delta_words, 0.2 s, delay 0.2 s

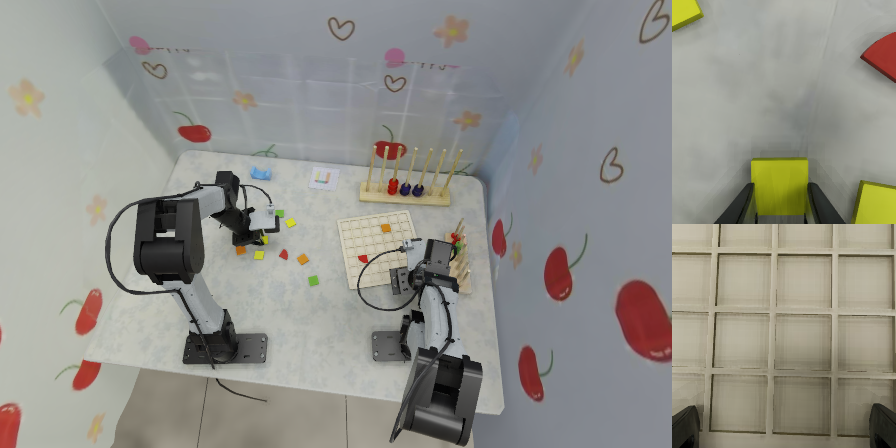R 187 896 356, -12 87 48, 98 3 19, 80. L -228 898 470, 34 94 4, 12 0 -99, 24. Camera 914, -1 87 50, 100 1 0

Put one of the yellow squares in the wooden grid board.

R right 1 down 8 near 8 tipnear 2 open 1 L right 5 up 35 away 9 tipaway 5 tipleft 1 close 6
